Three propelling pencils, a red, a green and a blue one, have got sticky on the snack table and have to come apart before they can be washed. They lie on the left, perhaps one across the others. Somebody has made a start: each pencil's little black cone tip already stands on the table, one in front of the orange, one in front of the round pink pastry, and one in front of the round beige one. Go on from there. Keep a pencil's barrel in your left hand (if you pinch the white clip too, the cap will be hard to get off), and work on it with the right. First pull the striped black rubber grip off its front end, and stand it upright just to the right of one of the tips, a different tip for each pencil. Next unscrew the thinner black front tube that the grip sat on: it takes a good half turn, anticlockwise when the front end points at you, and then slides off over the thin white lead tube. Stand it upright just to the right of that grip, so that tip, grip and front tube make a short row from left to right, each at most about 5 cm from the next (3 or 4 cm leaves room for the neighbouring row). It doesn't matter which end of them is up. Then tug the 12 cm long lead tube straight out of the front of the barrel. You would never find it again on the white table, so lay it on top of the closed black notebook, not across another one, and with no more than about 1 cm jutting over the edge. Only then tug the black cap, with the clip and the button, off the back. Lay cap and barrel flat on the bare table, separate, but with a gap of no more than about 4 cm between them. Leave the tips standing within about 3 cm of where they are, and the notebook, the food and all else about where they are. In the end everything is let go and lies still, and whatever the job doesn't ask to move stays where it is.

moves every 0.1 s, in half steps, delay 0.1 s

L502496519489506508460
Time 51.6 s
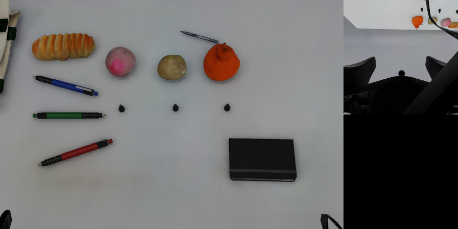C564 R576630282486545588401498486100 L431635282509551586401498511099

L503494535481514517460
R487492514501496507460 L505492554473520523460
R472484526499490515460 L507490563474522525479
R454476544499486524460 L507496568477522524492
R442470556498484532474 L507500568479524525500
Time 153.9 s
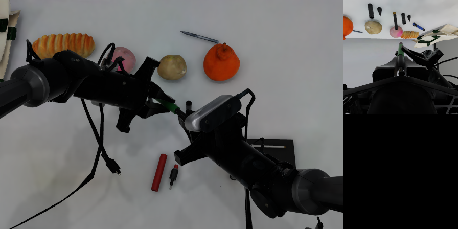C564 R504666332443543570422495438010 L497674342568572515457556429014

R504498497582442400490 L503500495
R502498496582444400490 L504500495
R502498496581444402490 L504500495
R502498496581444402490 L504498497
R502496496580444403490 L504498497
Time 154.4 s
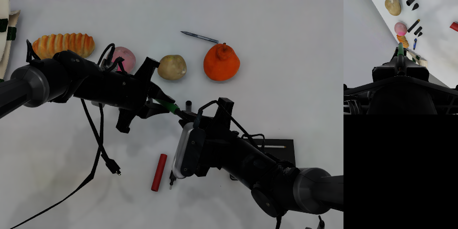C564 R504667331443543570476573436010 L497674342568572515457556429014

R504496497580444403490 L504498497
R501498498580446403490 L504498497
R511490486555464433490
R522482473528480465490
R533474460510494489490
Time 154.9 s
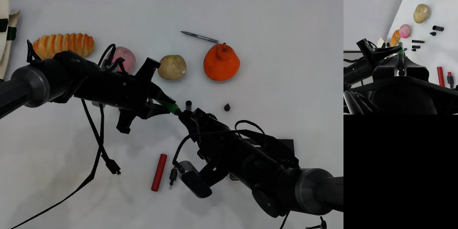C564 R504667330443543570544588482010 L498674341568572514456555429015

R537468456 L494500508
R535464455 L481502520505494503490
R532462458 L474506530509492504490
R531466464 L468512538512488508490
R526470470 L459518547513486511490
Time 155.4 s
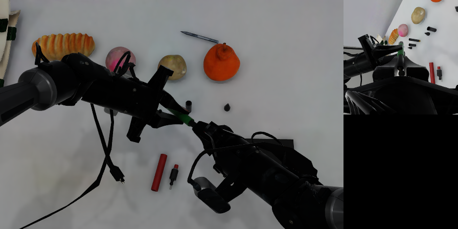C564 R511663323444545569548586483010 L504671333573568504454554429014

R522474473 L451524556514484513490
R518476476 L444528562513482515490
R520476476 L442532565515480516490
R519476478 L438532572516478517490
R519474478505500504490 L437534576518478518490
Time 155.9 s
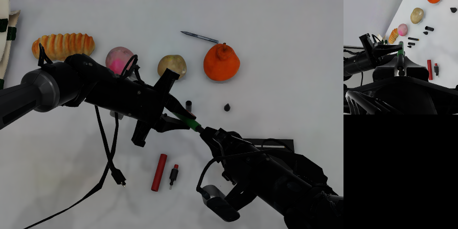C564 R514661319444545569548586483010 L507669330575566500454553429014

R519474478505500504490 L433536579520476519490
R518476482505500504490 L431538582522476519490
R514480485505500504491 L429540588522474519490
R512482488505500504491 L426544589521474521490
R512484490505500504490 L424544588521474521490
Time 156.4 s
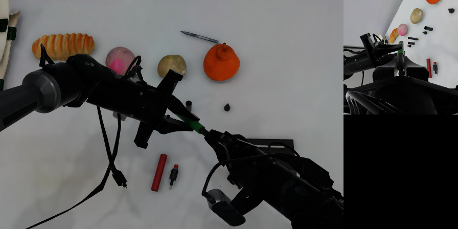C564 R515659318444545569548586483010 L508667329576565498453553429014

R510484489505500504491 L424544588521474521490
R509484491505500504491 L424544588521474521490
R509484491505500504491 L424544588521474521490
R505488494 L453532551511484514490
R499492497 L488516516504494506490
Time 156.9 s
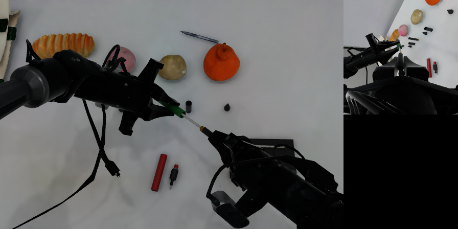C564 R517658317443543570546587483010 L498672340570571513456556429014

R501498498 L504504497
R501504498 L508498493
R503506499 L507496495
R501506498 L507496495
R501504498 L504496497
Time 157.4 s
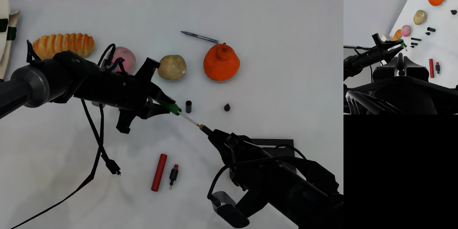C564 R516657316443542571545588485010 L497674341568572515456556429014

L503498499
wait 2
L482496514504498497490
L465494527508498497490
R493508514490504502490 L445490540515496496490
R486514529479510506490 L429488550520494496490
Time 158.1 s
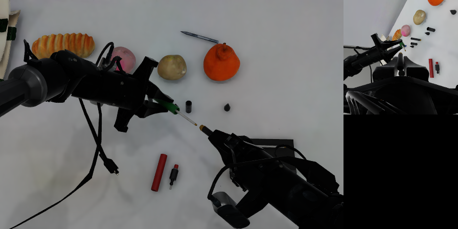C564 R516657316443542570546588484010 L495674343568571516456558431014

R481514535474512507490 L433488547520494496490
R480514541471516508490 L432484545520496496490
R481516544471516510490 L428480543521496497490
R484516543471516508490 L432480538521496497490
R485520550467520508490 L434480535521494499490
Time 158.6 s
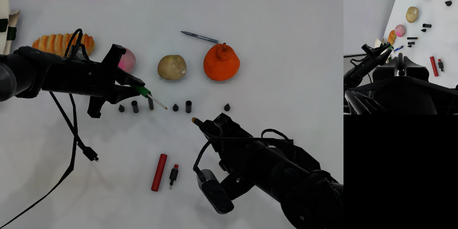C564 R513660323447551567539585466010 L480673352568568527459566437014

R483522554463522509490 L437480534519494498490
R485524559459526511490 L458482522514496498490
R488526561457528510490 L480484513508500497490
R493526561458530509490 L494486504
R496526558458530509490 L499486502
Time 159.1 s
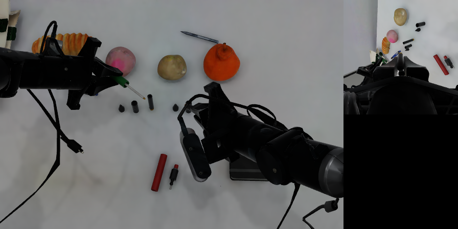C564 R509664334453565560527575440010 L471672357567566535461571441014

R500526555459532507490 L498488504
R502528555459534507490 L498488504
R508528553461534503490 L498488504
R509528551461532503490 L498490504
R511526545461534503490 L498494504
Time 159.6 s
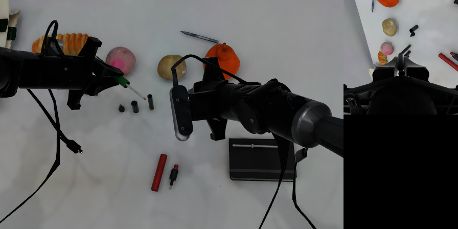C564 R508669344462579549509556418010 L471671357568565534460571442014

R512524544462534501490 L498496504
R515524538462538500490
R517524535463538498490
R518526531464538496490
R520526527464538496490
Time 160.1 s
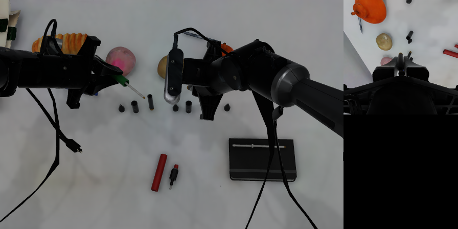C564 R509674352472589535487533406010 L471671357568565535461572443014

R518524522464538491490
R518522518465538490490
R521528512466538488490
R522536509467538486490
R522558504470532483490
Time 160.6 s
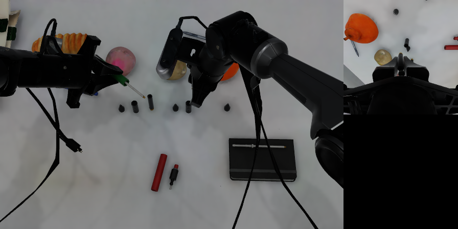C564 R511679356484597518465512407010 L471671357568565535461572443014

R521576502473528482490
R520576501478520485490
R515580501482514487490
R512580503486508489490
R509556504491504491490
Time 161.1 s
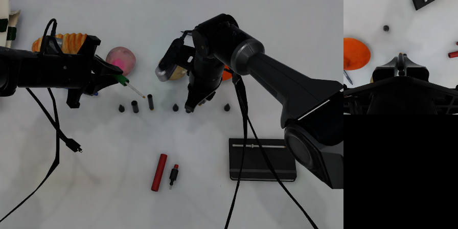C564 R514694355496600503452501412010 L471671357568565535461572443014

R509530504495502496490
R506506505
R505496507
R505496507
R506496505
R506496505
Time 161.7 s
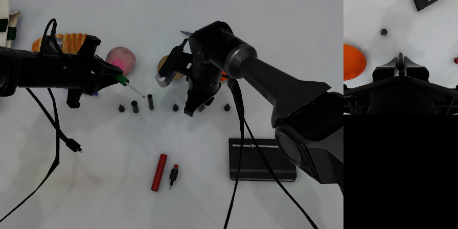C564 R514700356498600500451499413010 L471671357568565535461572443014

R505502504
R504508502
R502514501
R501520498
R501518498
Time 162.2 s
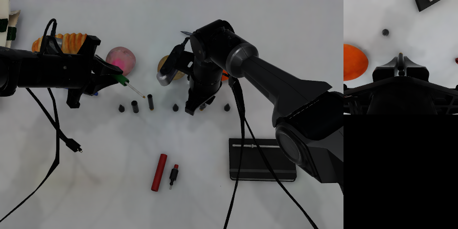C564 R515700356498600500451499413010 L471671357568565535461572443014

R501514498
R500510500500500500514
R500510500500500500514
R500510500500500500511
R500508500
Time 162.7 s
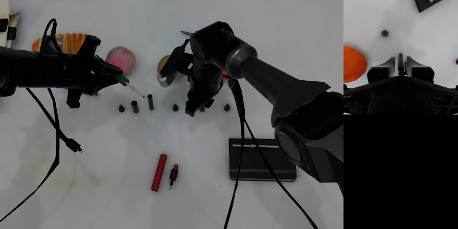C564 R515701356498600500451499413022 L471671357568565535461572443014

R500506500
hold
R501478498502500501500
R501450498505500503500
R500422500508502506500
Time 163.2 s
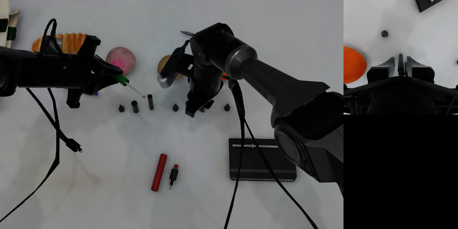C564 R515701356498600500451499413022 L471671357568565535461572443014

R498400504512502508500
R499420502510502507500
R507422495506508510509
R513422486502516514509
R513434486500516513505
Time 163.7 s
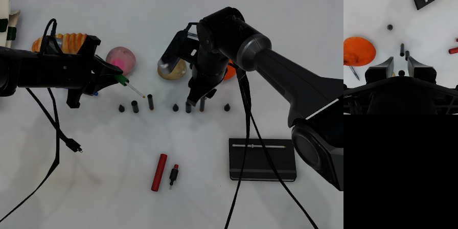C564 R515686356494600507449503414028 L471671357568565535461572443014

R515438483497524521500
R516446477494530526500
R518450468492536530500 L522498491504508500490
R514450467491540531500 L545494482508516502490
R505450462491538531500 L568492471513526502490
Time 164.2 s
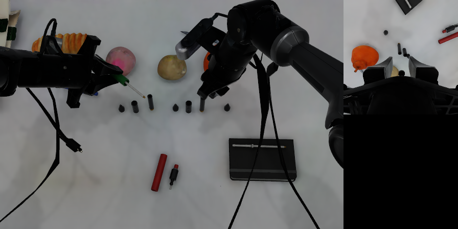C564 R520676352482598506434492425031 L472670357568564535460573444014

R498452459492536530500 L584492461515532501490
R494462466495526524500 L568494464513528500490
R490462462495526524500 L568494462513528500490
R488462456494528526500 L568496455513530500490
R488466461494526522500 L560498458511526501490
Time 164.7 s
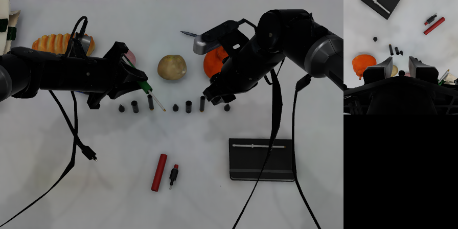C564 R521670343467594506422477442031 L485668352574562528451577460014

R486464455493526523500 L566496452512528499490
R483464447492528525500 L569496449514530498490
R485468453493524523500 L560496454512526499490
R482468449491524522500 L558496450512526499490
R481472448492522521500 L553498450512524499490
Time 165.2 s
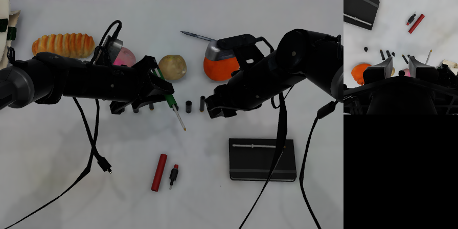C564 R519665333456589508417462459031 L498666344578559520445580477014

R481474447492522521500 L552498452512524499490
R482478460495516515500 L541500462507518499490
R483480465496512513500 L531500468505514498490
R486482469497510512500 L524500474505512498490
R488484470495510511500 L521502475504510500490
